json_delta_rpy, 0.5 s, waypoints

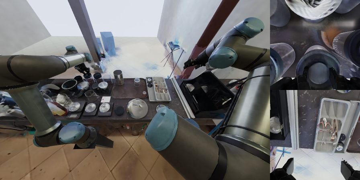R 377 -443 422, 47 0 -88, -2 100 -1, 88. L 656 568 144, 1 0 -100, 0 100 0, 42. Camera -115 -1 755, 64 -3 -77, -3 -100 2

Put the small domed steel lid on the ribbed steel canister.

{"right": {"position": {"x": -45.0, "y": 41.1, "z": -87.4}, "rotation": {"roll": -1.5, "pitch": 2.2, "yaw": 32.3}, "grip": 0.55}, "left": {"position": {"x": -1.5, "y": 0.1, "z": 9.5}, "rotation": {"roll": 0.0, "pitch": 0.6, "yaw": 0.0}, "grip": 0.65}}
